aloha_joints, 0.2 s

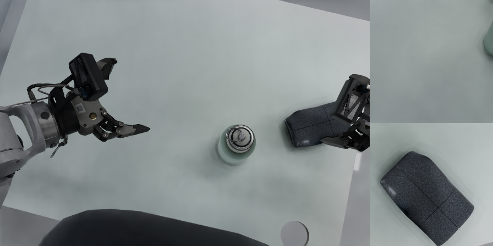R joints -47 -34 54 -90 -34 -57 44, 461 -224 153, 22 66 -72, 97 -22 9, 121. L joints 100 -66 -93 -125 52 -36 -37, 381 139 205, 61 -72 -34, -75 -66 4, 121. Camera 196 -2 990, 20 5 -98, 25 -97 0
[1.749, -1.150, -1.628, -2.173, 0.912, -0.635, -0.645, 1.00, -0.826, -0.589, 0.943, -1.568, -0.594, -0.998, 0.767, 1.00]

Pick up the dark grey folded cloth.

[1.746, -1.180, -1.564, -2.122, 0.989, -0.701, -0.551, 1.00, -0.198, -0.482, 0.193, -1.436, -0.713, -1.000, 0.262, 1.00]
